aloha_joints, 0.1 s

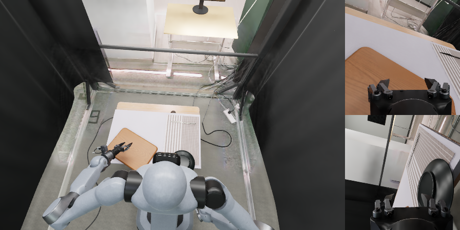R joints -110 40 -10 104 105 33 -47, 174 -145 104, 89 41 -18, -7 -28 -96, 61. L joints -71 36 139 -104 -71 12 15, 365 338 89, 71 -42 -56, -15 -87 47, 79. Camera -84 -15 1417, 48 1 -88, 7 -100 3
[-1.243, 0.620, 2.432, -1.808, -1.238, 0.202, 0.265, 0.88, -1.917, 0.702, -0.176, 1.817, 1.834, 0.585, -0.812, 0.68]

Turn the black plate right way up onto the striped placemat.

[-1.364, 0.563, 2.504, -1.790, -1.200, 0.243, 0.225, 0.89, -1.916, 0.784, -0.164, 1.687, 1.897, 0.503, -0.979, 0.66]
